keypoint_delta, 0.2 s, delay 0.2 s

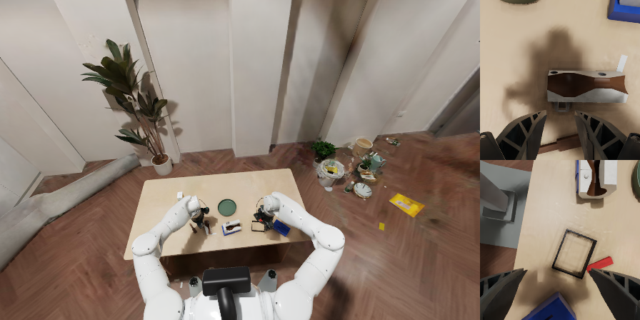R 140 1132 535, -18 98 -2, -30 -4 95, 71. L -257 1209 576, 9 99 4, 39 0 -92, 30. Camera 1257, 0 73 68, 100 0 0

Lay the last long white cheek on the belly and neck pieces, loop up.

R500500500498499504501500496 L458511481560482529564483521
